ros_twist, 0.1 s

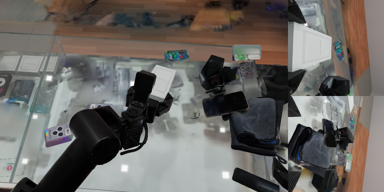R 372 -344 177, 79 18 -58, 25 -97 3, 103. L 579 20 110, 78 -23 -58, -27 -96 0, 92. Camera 164 27 804, 49 3 -87, 7 -100 0

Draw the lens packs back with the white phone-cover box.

right_twist: {linear: {x: 0.000, y: 0.000, z: 0.000}, angular: {x: 0.00, y: 0.00, z: 0.00}}
right_gripper: {position: 0.103}
left_twist: {linear: {x: 0.218, y: -0.045, z: 0.000}, angular: {x: 0.00, y: -0.04, z: -0.07}}
left_gripper: {position: 0.051}
